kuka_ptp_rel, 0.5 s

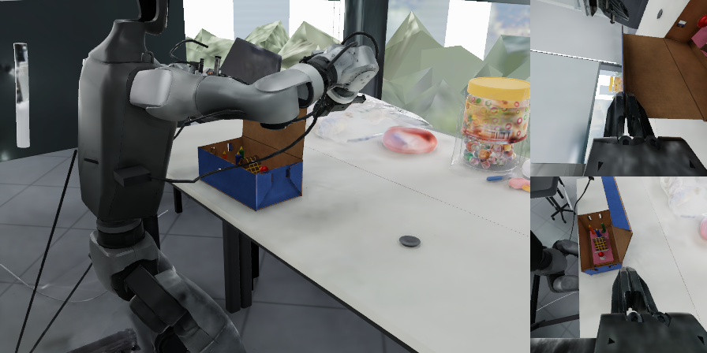R joints -77 -75 47 17 44 24 84, 313 -155 197, 10 73 -67, 99 -15 -2, 0. L joints -23 73 -16 -12 7 -33 -10, 305 92 206, 56 -83 -9, -18 -2 -98, 2. Camera -351 -951 479, 52 77 -37, 83 -56 -1

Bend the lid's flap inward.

L: PTP_REL {A1 11.15, A2 -12.51, A3 6.07, A4 -1.02, A5 43.52, A6 1.46, A7 33.14}
L: GRIP(0.0)
